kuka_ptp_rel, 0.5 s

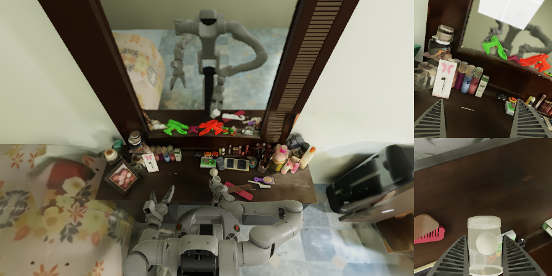R joints -16 -56 -103 -135 -78 -25 65, 479 -61 72, 65 17 -74, 15 92 35, 60. L joints 142 -17 -9 -168 -18 30 -12, 359 247 249, 94 -3 -34, 9 -94 33, 119. Camera -91 -46 1468, 56 3 -83, 2 -100 -2

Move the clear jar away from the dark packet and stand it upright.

R: PTP_REL {A1 -5.29, A2 1.17, A3 -11.14, A4 7.47, A5 -40.97, A6 8.59, A7 -5.48}
R: GRIP(46.0)
L: GRIP(118.4)
